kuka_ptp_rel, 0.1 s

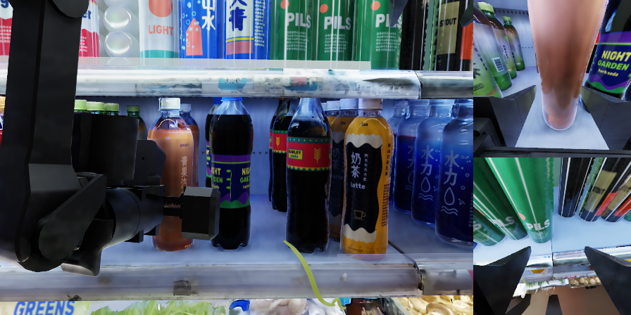R joints 1 72 83 -49 0 0, 355 -223 321, 78 2 -62, 2 -100 -1, 86. L joints -23 114 15 89 -16 -2, 366 124 64, 98 -13 -16, -13 -99 -1, 72. Camera -113 -9 196, 99 7 -13, 7 -100 1

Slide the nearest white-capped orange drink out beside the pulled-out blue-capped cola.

L: GRIP(71.7)
